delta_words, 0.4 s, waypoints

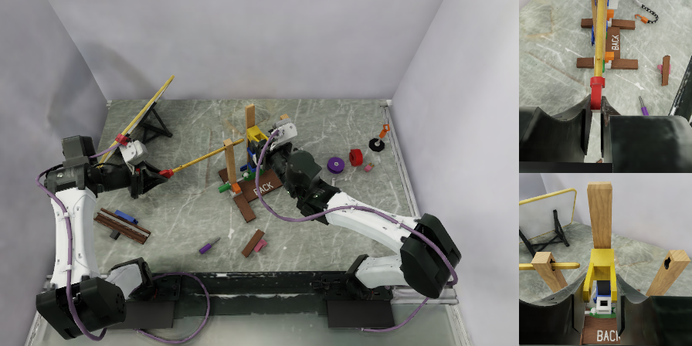R 11 681 511, -48 -2 87, 87 1 48, 30. L -241 702 408, 82 35 45, 49 -2 -87, 10. Camera 963, 1 86 51, 100 -1 0

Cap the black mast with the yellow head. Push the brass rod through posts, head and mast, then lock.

R right 0 tipaway 0 close 30 L right 11 up 7 away 8 tipaway 2 cw 1 close 10
